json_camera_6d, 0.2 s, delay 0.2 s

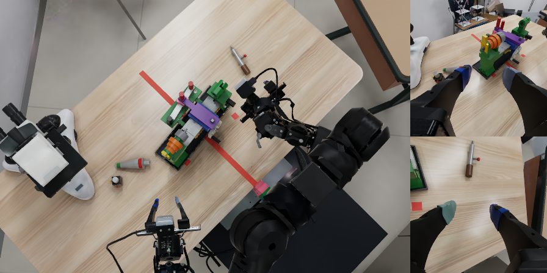R 162 -141 1337, -4 -54 84, 70 -62 -37, 50. L -102 169 1176, -8 -88 47, 100 -8 2, 44. Camera 1402, 0 -23 -97
{"right": {"position": [0.162, -0.141, 1.337], "rotation": [-0.716, -0.573, -0.399, 0.697, -0.616, -0.367], "gripper": 0.050}, "left": {"position": [-0.102, 0.169, 1.176], "rotation": [-0.025, -0.470, -0.882, 0.996, -0.084, 0.017], "gripper": 0.044}}

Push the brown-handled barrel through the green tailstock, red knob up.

{"right": {"position": [0.179, -0.168, 1.376], "rotation": [-0.616, -0.689, -0.382, 0.786, -0.571, -0.237], "gripper": 0.050}, "left": {"position": [-0.102, 0.169, 1.176], "rotation": [-0.023, -0.470, -0.882, 0.996, -0.084, 0.019], "gripper": 0.044}}
